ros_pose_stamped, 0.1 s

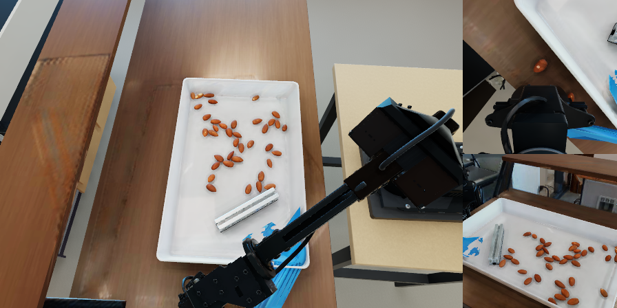R 347 240 14, -1 1 -100, -67 -75 0, 28. Camera 320 241 541, 2 -44 -90, -100 -4 0
pose: {position: {x: 0.3470, y: 0.2396, z: 0.0142}, orientation: {x: -0.934, y: 0.356, z: 0.004, w: 0.001}}
gripper: {position: 0.0285}

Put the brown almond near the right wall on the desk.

pose: {position: {x: 0.3491, y: 0.2388, z: 0.0435}, orientation: {x: -0.934, y: 0.358, z: -0.001, w: 0.007}}
gripper: {position: 0.0288}
